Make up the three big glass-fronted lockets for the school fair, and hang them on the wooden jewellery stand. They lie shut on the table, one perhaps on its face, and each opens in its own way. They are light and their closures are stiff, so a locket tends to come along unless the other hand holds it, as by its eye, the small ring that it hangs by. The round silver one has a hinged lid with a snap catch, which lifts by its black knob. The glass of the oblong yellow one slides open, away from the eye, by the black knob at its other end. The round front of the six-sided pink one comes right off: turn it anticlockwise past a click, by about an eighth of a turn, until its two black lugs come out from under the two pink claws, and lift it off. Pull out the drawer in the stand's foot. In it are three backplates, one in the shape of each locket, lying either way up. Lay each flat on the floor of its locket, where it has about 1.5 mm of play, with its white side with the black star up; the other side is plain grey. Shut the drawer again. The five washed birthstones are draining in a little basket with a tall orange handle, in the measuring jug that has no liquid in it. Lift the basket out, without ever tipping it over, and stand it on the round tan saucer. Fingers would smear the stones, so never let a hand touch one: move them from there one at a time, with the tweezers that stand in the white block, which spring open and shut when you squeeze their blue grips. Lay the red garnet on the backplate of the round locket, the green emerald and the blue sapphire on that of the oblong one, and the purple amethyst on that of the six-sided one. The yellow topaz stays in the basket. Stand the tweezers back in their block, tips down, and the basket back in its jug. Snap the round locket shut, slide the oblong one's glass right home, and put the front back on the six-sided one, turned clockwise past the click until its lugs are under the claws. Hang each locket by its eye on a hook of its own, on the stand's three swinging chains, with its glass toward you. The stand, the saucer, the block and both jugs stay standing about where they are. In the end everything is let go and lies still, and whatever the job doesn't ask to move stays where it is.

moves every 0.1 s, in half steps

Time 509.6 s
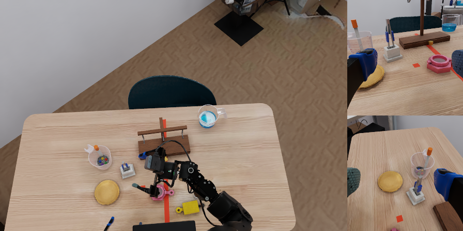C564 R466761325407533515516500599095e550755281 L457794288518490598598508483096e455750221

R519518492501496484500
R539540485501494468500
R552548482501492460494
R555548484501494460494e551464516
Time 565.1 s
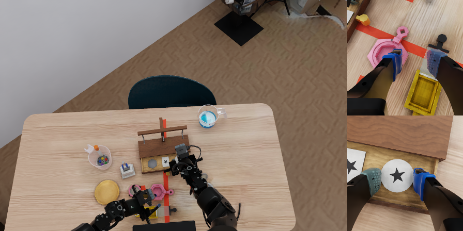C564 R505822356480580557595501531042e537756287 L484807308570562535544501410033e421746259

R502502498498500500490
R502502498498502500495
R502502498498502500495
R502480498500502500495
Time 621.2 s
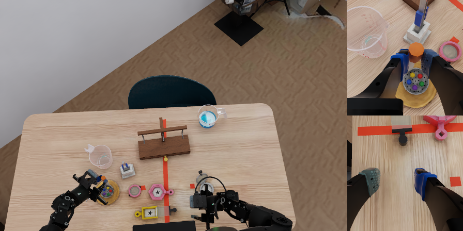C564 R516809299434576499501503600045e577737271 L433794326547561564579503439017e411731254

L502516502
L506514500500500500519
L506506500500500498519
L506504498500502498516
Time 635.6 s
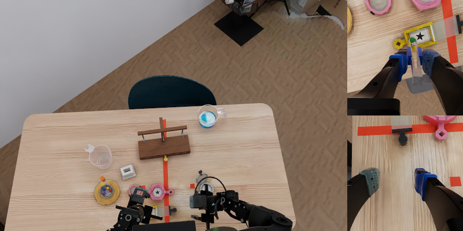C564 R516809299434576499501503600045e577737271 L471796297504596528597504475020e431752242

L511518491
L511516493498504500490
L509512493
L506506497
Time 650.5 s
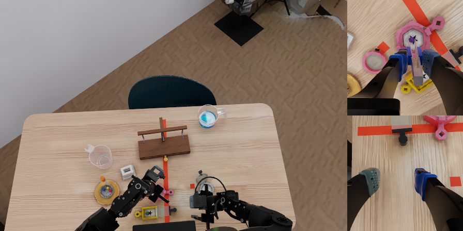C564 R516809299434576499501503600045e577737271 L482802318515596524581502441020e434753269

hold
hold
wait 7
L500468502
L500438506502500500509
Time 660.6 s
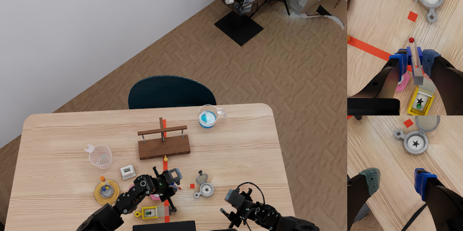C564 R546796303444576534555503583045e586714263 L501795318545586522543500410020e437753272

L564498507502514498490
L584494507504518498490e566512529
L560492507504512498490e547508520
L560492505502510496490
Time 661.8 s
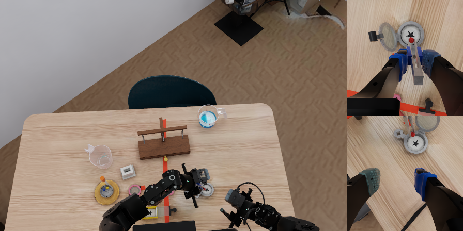C564 R546796303444576534555503583045e586714263 L525798319550586514527500404020e456754282

L514506505504504500490
L511508507
L514510503502504500490
L512506503
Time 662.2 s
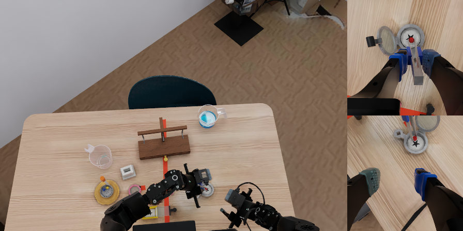C564 R546796303444576534555503583045e586714263 L527800319550586513526500403020e457753284

L510500503
L506496502
L504498504
L504498504
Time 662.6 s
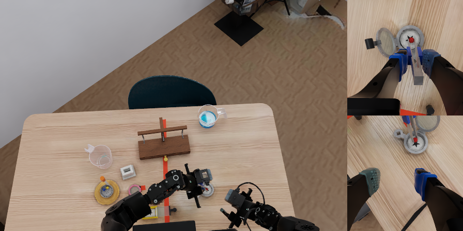C564 R546796303444576534555503583045e586714263 L528800319550586513526500403020e457753284

L504498504
L504498502
hold
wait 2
L500506498
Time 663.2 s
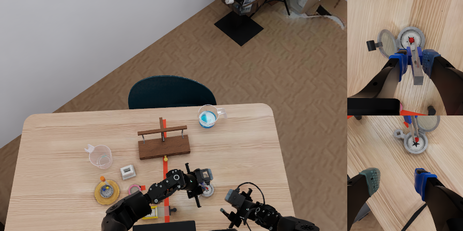C564 R546796303444576534555503583045e586714263 L528800319550585514525501403020e458753284

L498512498
L498516496
L498514496
L498514494
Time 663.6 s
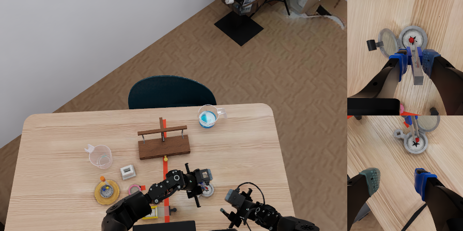C564 R546796303444576534555503583045e586714263 L528801320550585515525502403020e458753284

L500516494
L500516494
L500510494
L500504494
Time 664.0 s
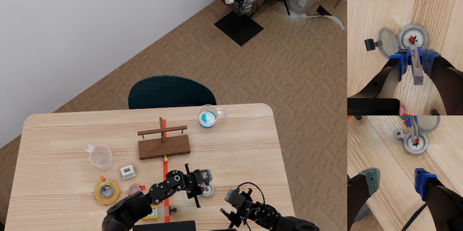C564 R546796303444576534555503583045e586714263 L528803320550585515525502403020e458753284

L500502494
L500502494
L500504494
L500502494
hold
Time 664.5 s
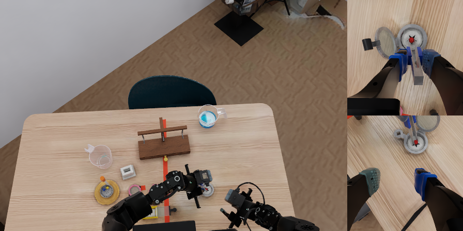C564 R546796303444576534555503583045e586714263 L528803319550585514525501403020e458753284

Le496496506
Le495496508
hold
L496500506
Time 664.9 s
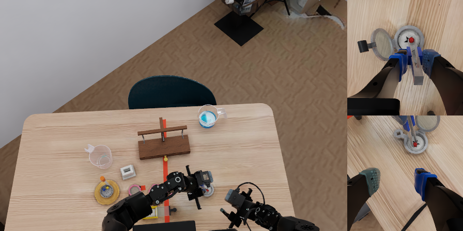C564 R546796303444576534555503583045e586714263 L529804318551585513524501403020e458753284

L496500506
L498500504500500500509
hold
hold
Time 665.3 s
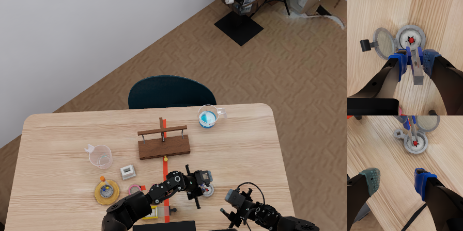C564 R546796303444576534555503583045e586714263 L528803319550585513524501403021e458753285

hold
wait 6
L500470502
L500440506
L471448508502488498500
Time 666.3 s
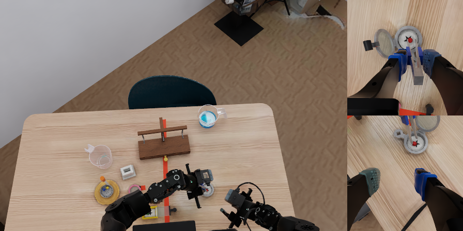C564 R546796303444576534555503583045e586714263 L528797319550585513525500403021e456752285

L441474507502478498500
L414504497496472504500
L437510491494480503500
L441506491496482504500
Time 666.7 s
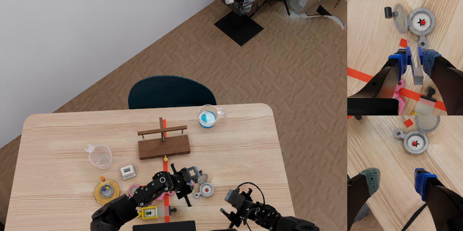C564 R546796303444576534555503583045e586714263 L516796320547586521539501408021e446753281

L434500493496478502500
L420500493496474504509
L438504493496482504500
L443504491496482502500
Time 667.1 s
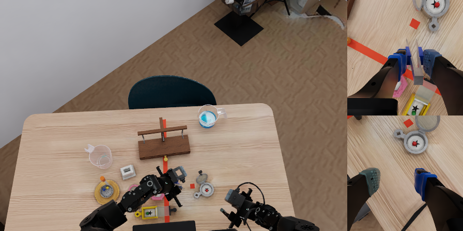C564 R546796303444576534555503583045e586714263 L504795320543587526552500414022e438752276

L432502492496476502500
L418502493496474504500
L440504493496482504500
L442502493496482504500
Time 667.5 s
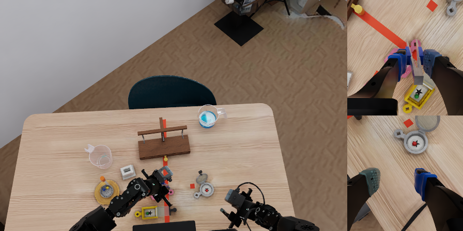C564 R546796303444576534555503583045e586714263 L492795319537588530563499423022e430750270

L434498493496478502500
L418500493496472504500
L442504493498482504500
L445502491498482502500
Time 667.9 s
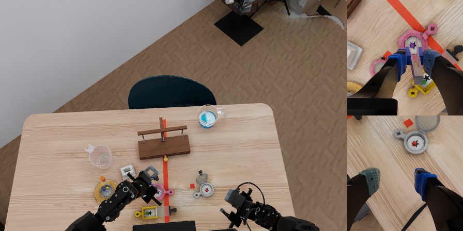C564 R546796303444576534555503583045e586714263 L480795319531589533574499433022e424747265

L436498493496478502500
L416500493496474506500
L442502493498482504500
L443502491498482502500
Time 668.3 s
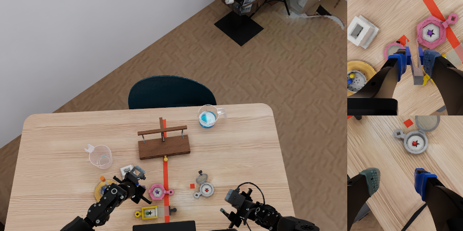C564 R546796303444576534555503583045e586714263 L468794319525590536583499444022e419743260

L435500491496478502500
L416500493496474506500
L442500493496482504500
L443502491496482504500
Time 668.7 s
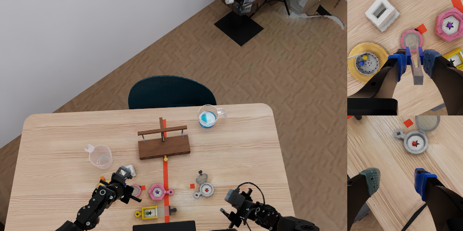C564 R546796303444576534555503583045e586714263 L456794318519591537590499456022e415738256

L434502493496478504500
L416502493496474506500
L438502493496480504500
L437502491496480506500e492484479
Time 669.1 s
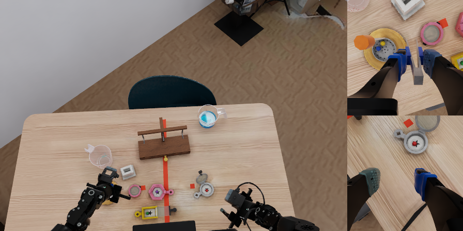C564 R546796303444576534555503583045e586714263 L444793318512592538595500470022e412734253

L438502493496480504500e494486479
L435504491496480504500
L449504490496484502500
L460502493498488504500
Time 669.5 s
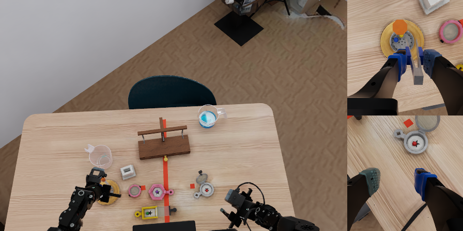C564 R546796303444576534555503583045e586714263 L434793318507592538598501482022e411731250

L472510494498492502500
L480516494498494502500
L482518495496494502500
L486516495
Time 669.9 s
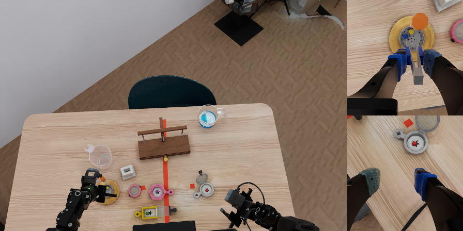C564 R546796303444576534555503583045e586714263 L429795317504593537599502486022e411731250

L492514495498496500500
L492514495
L492514495500496500500
L492514495
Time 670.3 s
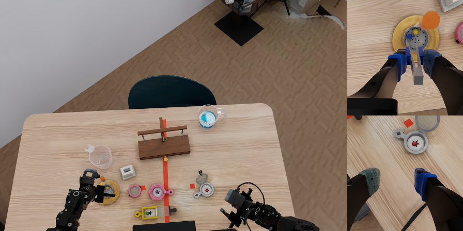C564 R546796303444576534555503583045e586714263 L427797317503593538599502488022e411731250

L498510494
L500506496
L502506496
L502506496
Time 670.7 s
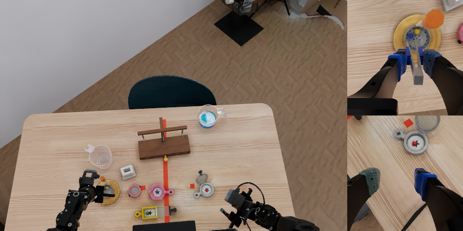C564 R546796303444576534555503583045e586714263 L427798317503593537599502489022e411732250

L502504496
L502502496
L502502496
hold
hold
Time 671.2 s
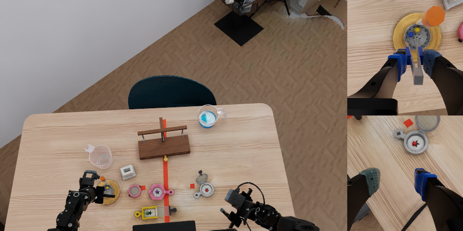C564 R546796303444576534555503583045e586714263 L427798317502593537599502489022e411732249

hold
hold
L500502502
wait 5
L500506504
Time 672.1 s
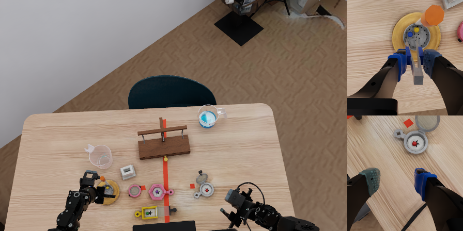C564 R546796303444576534555503583045e586714263 L427799317503593537599502489022e412732250

L500512506
L500510504
L500508506
L499508508
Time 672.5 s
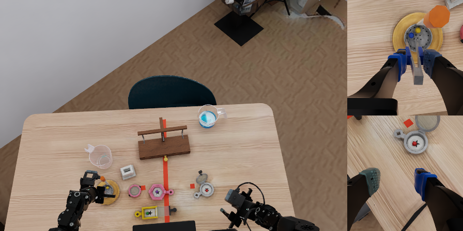C564 R546796303444576534555503583045e586714263 L427801317502593536599502489022e412734250

L501506512
L501502516
L501498512
L500498506
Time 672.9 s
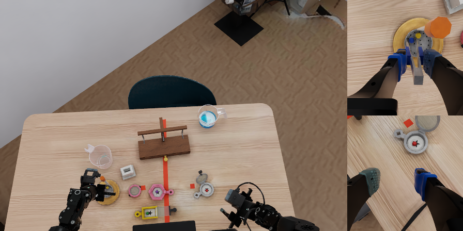C564 R546796303444576534555503583045e586714263 L427801319503593538599502489022e413735251

hold
hold
L500498500500500500505
hold
L500498500500500500490
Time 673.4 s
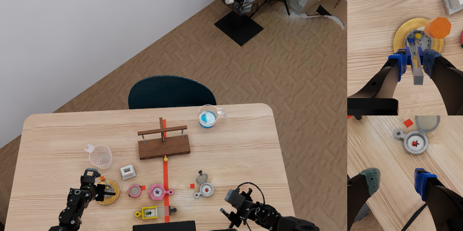C564 R546796303444576534555503583045e586714263 L427801319503593537599502489021e413735251

hold
L500498500500498500490
L500498500500498500490
L500500498500500500490
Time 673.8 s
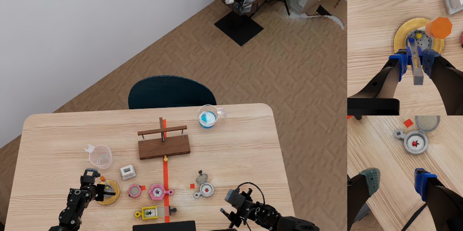C564 R546796303444576534555503583045e586714263 L427801319502593537599502489020e413735251

hold
hold
L502476500
L500452498
L496462500
